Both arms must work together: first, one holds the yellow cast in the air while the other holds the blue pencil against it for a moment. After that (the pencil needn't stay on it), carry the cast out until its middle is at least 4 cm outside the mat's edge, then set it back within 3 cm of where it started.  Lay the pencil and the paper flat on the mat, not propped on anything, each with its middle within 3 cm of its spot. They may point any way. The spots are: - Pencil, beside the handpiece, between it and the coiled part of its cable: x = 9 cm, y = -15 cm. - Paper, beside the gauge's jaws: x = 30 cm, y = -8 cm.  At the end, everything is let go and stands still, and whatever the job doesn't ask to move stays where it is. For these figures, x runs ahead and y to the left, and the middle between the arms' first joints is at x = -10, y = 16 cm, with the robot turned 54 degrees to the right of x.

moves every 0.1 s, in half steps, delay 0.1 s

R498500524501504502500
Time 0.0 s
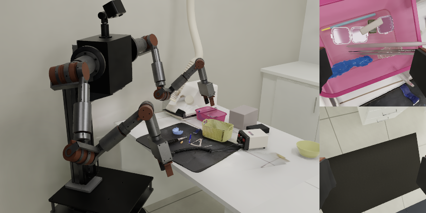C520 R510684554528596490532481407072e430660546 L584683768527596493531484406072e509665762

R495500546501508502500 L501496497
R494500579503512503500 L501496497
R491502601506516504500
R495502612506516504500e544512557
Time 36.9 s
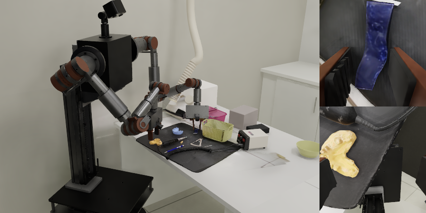C520 R493697670500600500459500409071e466655604 L560712728498594466400501507030e500676787

L500500500500500500495
L500500500500500500495
L500500500500500500495
L500500500500500500495
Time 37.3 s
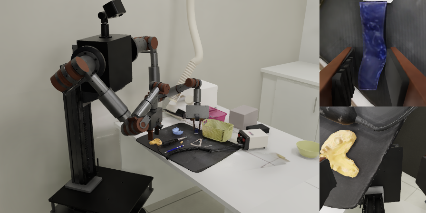C520 R493697670500600500459500409071e466655604 L560712728498594466400501507024e500676787

L500500500500500500495
L500500500500500500495
L500500500500500500495
L500500500500500500507
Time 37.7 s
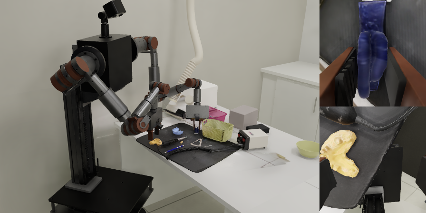C520 R493697670500600500459500409071e466655604 L560712728498594466400501507023e500676787

hold
hold
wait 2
R497486473 L497492499500498500500
R494472447 L497484499501496502500
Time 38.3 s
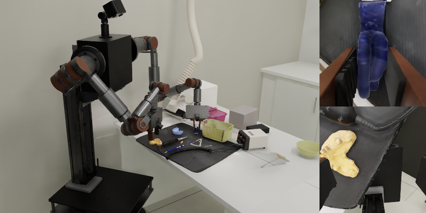C520 R492696668500600500459500409071e466655601 L559711728498594466400500506023e498676786

R495462421 L484488491501482502500
R494454405 L472494482500468500500
R495450398 L459498468498456501500e438510486
R494450400 L455498457498446501500e434508483
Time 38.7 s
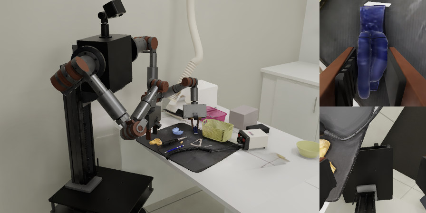C520 R490686650499600500459500409071e467653589 L555709725506594466402499482023e491676781

R495460421e514470421 L460502448500446500500
R498472439e519462428 L468502441500446500500
R502484463 L481502445500452500500e466494465
R502496489 L492506454498460501500e494496483
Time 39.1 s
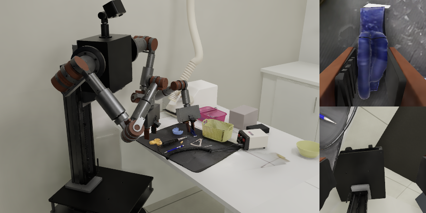C520 R490680636500600500458500409071e469649576 L548710713518594471417499444023e479676774

L500510477500480500500
Re517472477 L499512492501494502500
Re517472477 L501508497e520506520
R504498494 Le521506522
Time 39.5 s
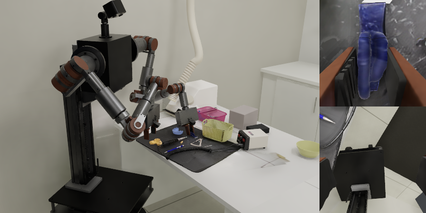C520 R490680636500600500458500409071e470646573 L548712710520594473423499436023e479676773

hold
hold
hold
hold
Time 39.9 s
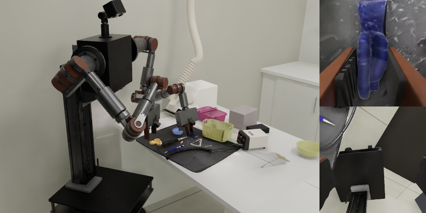C520 R490680637500600500459500409071e471646573 L548712710520594473423499437023e481677775

hold
hold
hold
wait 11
L501500502500500500518
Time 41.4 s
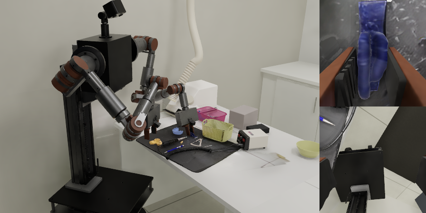C520 R490680637500600500458500409071e471645572 L548712710521594474423499437023e481677775

L500500500500500500518
L500500500499500498506
hold
hold
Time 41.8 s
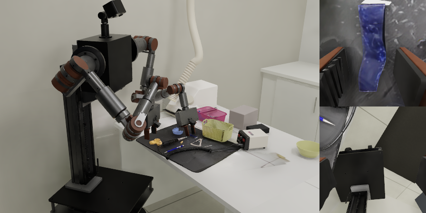C520 R490680637500600500458500409071e471645572 L549711710521594473423499436041e481677775

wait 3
L498474501
L496448499
L481428494e538496493
L465418491e542496493
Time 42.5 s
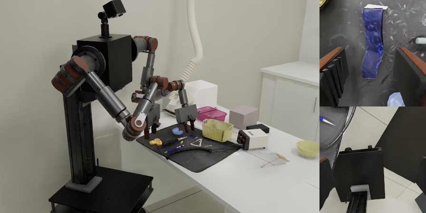C520 R490680637500600500458500409071e471645572 L546703711521594474423499436041e483676773

L466428493
L469440492
L483468493e521496493
L496490495e522500507
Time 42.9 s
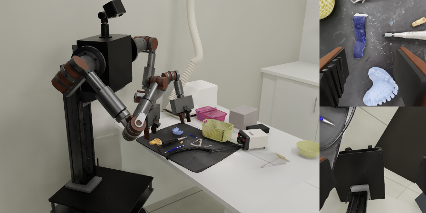C520 R490680637500600500458500409071e471645572 L540691710521594473423499436041e487675771

hold
hold
hold
hold
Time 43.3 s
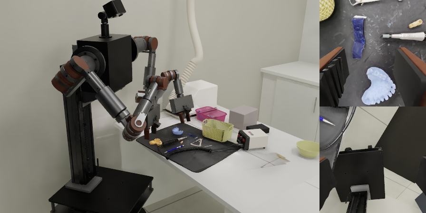C520 R490680637500600500458500409071e471645572 L540691709521594473423499436041e489675772

hold
hold
hold
hold
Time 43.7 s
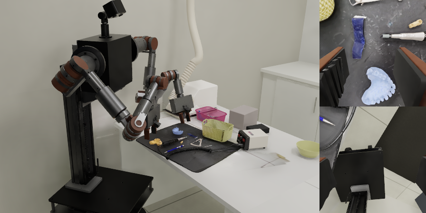C520 R490680637500600500458500409071e471645572 L540691709521594473423499436041e489675772

hold
hold
hold
hold
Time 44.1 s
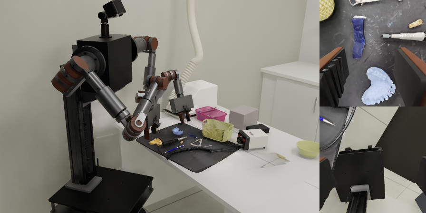C520 R490680637500600500458500409071e471645572 L540691709521594473423499436041e489675772

hold
hold
hold
hold
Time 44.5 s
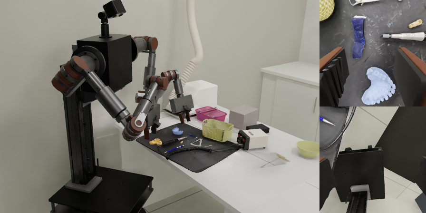C520 R490680637500600500458500409071e471645572 L540691709521594473423499436041e489675772

done
